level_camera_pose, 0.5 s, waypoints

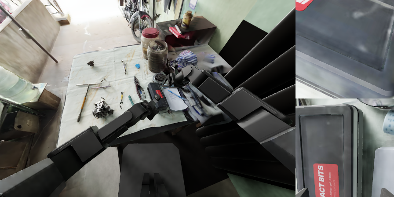R 118 480 366, -59 80 9, 79 56 23, 60. L 39 546 236, 49 77 41, 65 -1 -76, 0. Base. Camera 578, -1 87 50, 100 1 0
R530620341441580509579556523060 L510636309549577541565499424000 B500500500

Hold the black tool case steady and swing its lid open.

R530619342441580510579556523060 L508638310547579540565500424000
